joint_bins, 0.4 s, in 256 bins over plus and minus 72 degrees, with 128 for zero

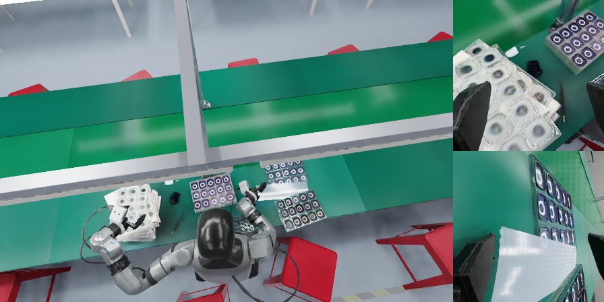R joints -30 -16 33 2 22 70 -62, 325 -201 43, 71 -58 -40, 2 -55 83, 80. L joints 52 68 92 -5 -45 46 -81, 162 348 283, 72 -40 -57, -47 -88 3, 80. Camera -83 -34 1235, 47 0 -88, -4 -100 -2

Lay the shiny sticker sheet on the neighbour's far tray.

124 133 134 142 120 131 118 255 128 128 128 128 128 128 128 255
